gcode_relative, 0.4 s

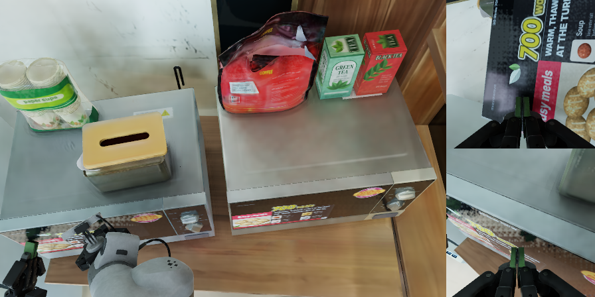R 258 583 246, 27 72 -63, 94 -35 0, 0. L 143 727 206, 85 29 44, 41 16 -90, 0. Camera 236 157 1122, 37 31 -88, 55 -83 -6

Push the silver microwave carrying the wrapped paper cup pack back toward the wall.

T1 G91 G1 X2.6 Y6.5 Z0.5 A-0.3 B-0.5 C-0.3 S0.4
T2 G91 G1 X5.7 Y8.0 Z0.0 A0.4 B0.4 C0.0 S0.2
